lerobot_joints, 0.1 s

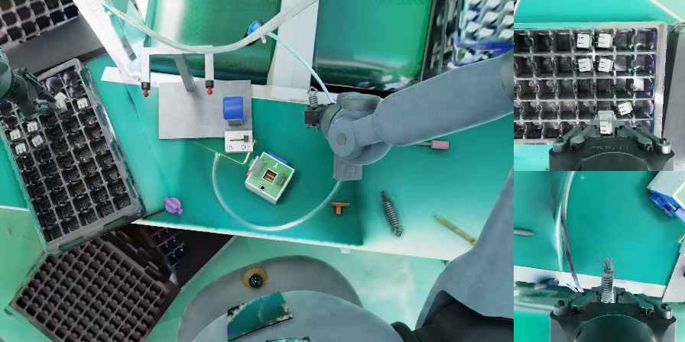R joints -129 -48 53 119 -30 -22 -32, 427 -239 63, 45 -1 -89, 24 97 11, 16. L joints 141 61 -68 -56 123 -8 -54, 600 259 81, 1 -20 -98, 100 8 -1, 17. Camera 154 -17 1129, 17 -6 -98, -33 -94 0
{"right_j1.pos": -129.0, "right_j2.pos": -48.2, "right_j3.pos": 52.8, "right_j4.pos": 119.0, "right_j5.pos": -29.6, "right_j6.pos": -21.6, "right_j7.pos": -32.2, "right_grip.pos": 16, "left_j1.pos": 140.6, "left_j2.pos": 60.7, "left_j3.pos": -68.4, "left_j4.pos": -56.2, "left_j5.pos": 123.4, "left_j6.pos": -7.7, "left_j7.pos": -54.5, "left_grip.pos": 16}

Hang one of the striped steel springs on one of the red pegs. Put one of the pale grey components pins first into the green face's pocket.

{"right_j1.pos": -128.4, "right_j2.pos": -45.6, "right_j3.pos": 53.3, "right_j4.pos": 120.5, "right_j5.pos": -28.8, "right_j6.pos": -22.2, "right_j7.pos": -30.6, "right_grip.pos": 1, "left_j1.pos": 140.5, "left_j2.pos": 60.7, "left_j3.pos": -68.3, "left_j4.pos": -56.2, "left_j5.pos": 123.5, "left_j6.pos": -7.6, "left_j7.pos": -54.4, "left_grip.pos": 8}
